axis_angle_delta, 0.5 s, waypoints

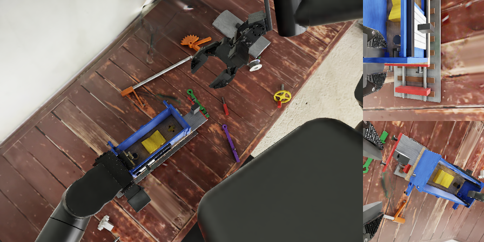R 363 -263 206, 21 64 -74, 90 17 40, 69. L 387 119 144, 26 -5 -96, 16 99 0, 8. Camera 180 48 953, 18 -20 -96, -75 -66 0

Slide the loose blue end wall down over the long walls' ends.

right rotation: -0.04 0.95 0.31 0.1; gripper: 7.0
left position: 0.0 0.0 -0.9; rotation: -0.26 0.04 0.96 0.1; gripper: 0.0
